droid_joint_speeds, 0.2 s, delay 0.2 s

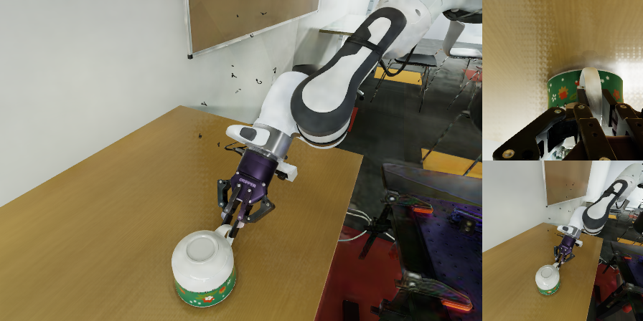R joints -72 67 53 -131 -23 167 -85, 535 62 57, 23 67 -71, -94 33 1, 16. Camera 424 400 493, 21 -78 -59, -96 -27 2

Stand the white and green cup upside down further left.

[-0.01, 0.02, 0.00, 0.00, -0.06, 0.01, 0.04, 0.51]
